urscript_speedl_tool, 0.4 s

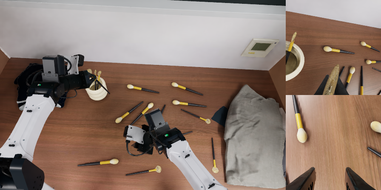R -17 764 191, -59 80 11, 17 -1 99, 33. L -195 646 429, 51 61 61, 84 -50 -21, 7. Camera 903, 2 88 47, 100 -2 0

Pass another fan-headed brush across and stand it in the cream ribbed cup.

speedl(in_tool([-0.054, -0.100, 0.014, 0.08, -0.45, -0.21]), a=5) # right
rq_move(161) # right
speedl(in_tool([0.091, -0.053, 0.029, 0.41, -0.12, 0.30]), a=5) # left
rq_move(255) # left
